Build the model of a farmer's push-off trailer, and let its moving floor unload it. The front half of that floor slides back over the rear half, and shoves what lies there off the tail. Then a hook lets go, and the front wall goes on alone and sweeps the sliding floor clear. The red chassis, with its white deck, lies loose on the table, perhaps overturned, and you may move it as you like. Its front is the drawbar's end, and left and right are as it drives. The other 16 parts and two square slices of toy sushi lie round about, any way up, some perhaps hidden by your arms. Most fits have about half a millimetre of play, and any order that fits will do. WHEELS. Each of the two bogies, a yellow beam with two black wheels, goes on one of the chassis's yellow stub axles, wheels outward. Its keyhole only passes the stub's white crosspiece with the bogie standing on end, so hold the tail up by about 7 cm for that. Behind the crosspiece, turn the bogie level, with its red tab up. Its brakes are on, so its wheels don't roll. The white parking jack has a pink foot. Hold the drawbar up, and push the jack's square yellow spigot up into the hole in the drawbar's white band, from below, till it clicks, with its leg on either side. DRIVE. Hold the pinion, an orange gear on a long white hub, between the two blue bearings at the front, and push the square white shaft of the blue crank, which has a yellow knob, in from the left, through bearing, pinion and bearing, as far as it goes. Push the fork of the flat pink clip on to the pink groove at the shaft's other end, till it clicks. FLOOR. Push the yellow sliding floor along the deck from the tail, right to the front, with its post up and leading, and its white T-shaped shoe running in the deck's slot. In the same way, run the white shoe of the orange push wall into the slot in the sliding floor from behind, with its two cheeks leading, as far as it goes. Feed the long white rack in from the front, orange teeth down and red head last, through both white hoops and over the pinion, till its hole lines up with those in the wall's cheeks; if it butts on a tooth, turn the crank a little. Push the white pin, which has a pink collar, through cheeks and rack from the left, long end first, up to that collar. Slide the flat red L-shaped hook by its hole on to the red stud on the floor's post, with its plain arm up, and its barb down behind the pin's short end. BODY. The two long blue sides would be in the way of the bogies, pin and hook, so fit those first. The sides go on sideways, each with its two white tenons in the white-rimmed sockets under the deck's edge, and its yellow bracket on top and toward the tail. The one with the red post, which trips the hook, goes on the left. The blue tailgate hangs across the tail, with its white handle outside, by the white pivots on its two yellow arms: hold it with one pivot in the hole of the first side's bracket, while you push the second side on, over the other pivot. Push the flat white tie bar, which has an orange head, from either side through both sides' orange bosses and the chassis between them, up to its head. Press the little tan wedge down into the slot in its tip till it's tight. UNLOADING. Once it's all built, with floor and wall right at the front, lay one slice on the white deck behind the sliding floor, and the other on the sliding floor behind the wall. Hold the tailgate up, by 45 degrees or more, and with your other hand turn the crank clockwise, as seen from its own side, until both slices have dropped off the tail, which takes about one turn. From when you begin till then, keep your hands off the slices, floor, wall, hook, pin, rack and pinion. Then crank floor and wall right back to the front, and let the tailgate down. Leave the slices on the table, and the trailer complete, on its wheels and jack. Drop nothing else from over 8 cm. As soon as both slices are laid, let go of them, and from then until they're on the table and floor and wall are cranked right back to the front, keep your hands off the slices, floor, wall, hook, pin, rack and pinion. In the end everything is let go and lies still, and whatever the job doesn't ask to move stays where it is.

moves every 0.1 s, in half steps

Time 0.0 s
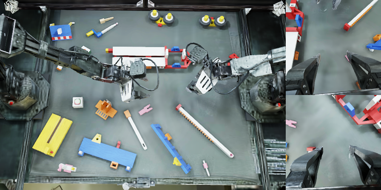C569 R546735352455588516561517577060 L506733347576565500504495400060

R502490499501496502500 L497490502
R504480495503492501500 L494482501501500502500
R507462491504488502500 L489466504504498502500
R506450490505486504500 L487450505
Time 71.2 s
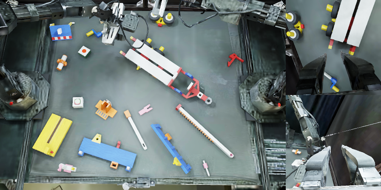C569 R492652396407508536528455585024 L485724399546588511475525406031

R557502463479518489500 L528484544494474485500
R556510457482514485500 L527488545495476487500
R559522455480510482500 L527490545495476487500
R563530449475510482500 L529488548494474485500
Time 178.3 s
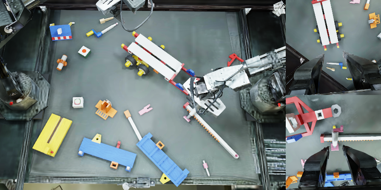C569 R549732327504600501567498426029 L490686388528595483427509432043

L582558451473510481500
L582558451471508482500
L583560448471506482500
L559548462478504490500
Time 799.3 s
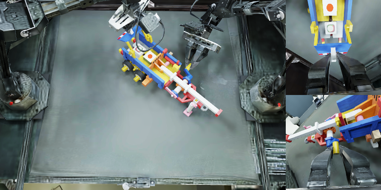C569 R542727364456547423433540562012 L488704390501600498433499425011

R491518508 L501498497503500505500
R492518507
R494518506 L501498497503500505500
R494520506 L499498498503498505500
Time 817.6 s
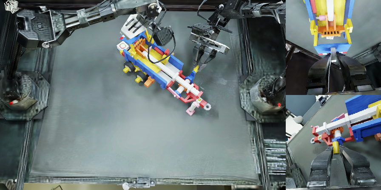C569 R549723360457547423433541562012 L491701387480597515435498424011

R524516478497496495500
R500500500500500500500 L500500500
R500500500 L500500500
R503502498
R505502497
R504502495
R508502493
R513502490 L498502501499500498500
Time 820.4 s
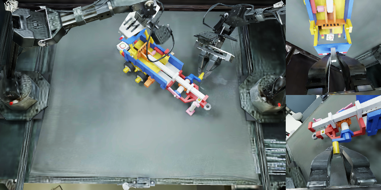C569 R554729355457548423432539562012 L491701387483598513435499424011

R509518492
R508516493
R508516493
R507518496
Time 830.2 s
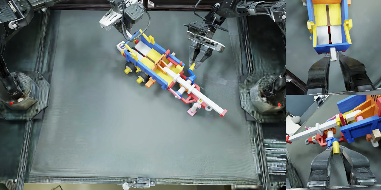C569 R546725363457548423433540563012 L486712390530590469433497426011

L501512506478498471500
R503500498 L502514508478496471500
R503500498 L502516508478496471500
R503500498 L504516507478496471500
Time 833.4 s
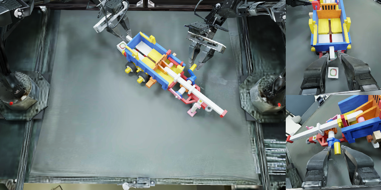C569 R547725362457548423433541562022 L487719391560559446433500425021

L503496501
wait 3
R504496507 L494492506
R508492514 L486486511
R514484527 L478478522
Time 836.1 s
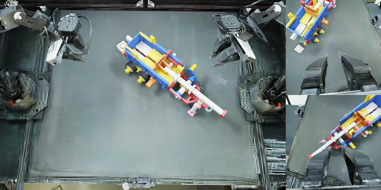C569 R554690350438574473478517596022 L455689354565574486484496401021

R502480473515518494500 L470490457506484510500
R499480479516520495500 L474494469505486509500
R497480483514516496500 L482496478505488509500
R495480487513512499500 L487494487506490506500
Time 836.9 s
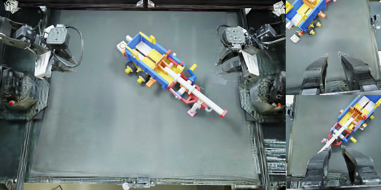C569 R556687343441580492496506600022 L448686344561579495496497400021

R492486491510508501500 L501496495504496502500
R491484493510508501500 L500496496504494502500
R490484492510508501500 L501496497504494502500
R490486494507506500500 L502498499504496502500
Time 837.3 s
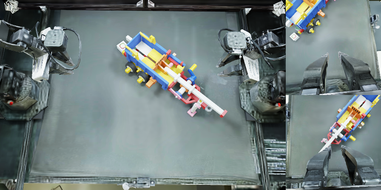C569 R557686341441581499500502600022 L447685342560580497498497400021

R489488497504504502500 L507500503
R489490502 L509500507
R489490504 L509502507
R489492502 L509502507
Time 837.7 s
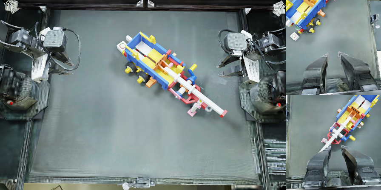C569 R557686341441581500501501600022 L446684342560580497498498400021

R489490502 L509502507
R490492503 L508500505
R494496501 L507502503
R496498500 L504500502
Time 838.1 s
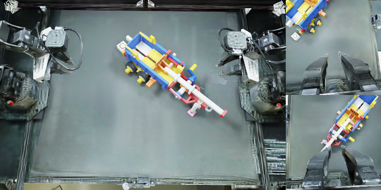C569 R556685341440580501502500600022 L447685343560580498499499400021

hold
hold
hold
hold
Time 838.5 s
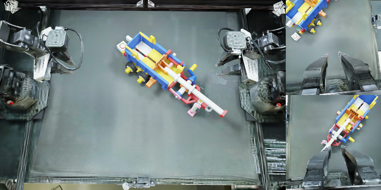C569 R555685341440580501502500600022 L447684343560580499499499400021

hold
hold
hold
hold
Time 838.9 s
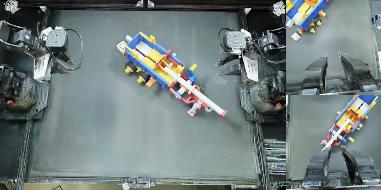C569 R555685341440580501502500600022 L448684343560580499499499400021

hold
hold
hold
hold
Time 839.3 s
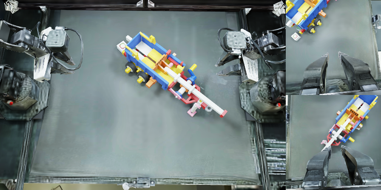C569 R555685341440580501502500600022 L448684343560580499499499400021

done
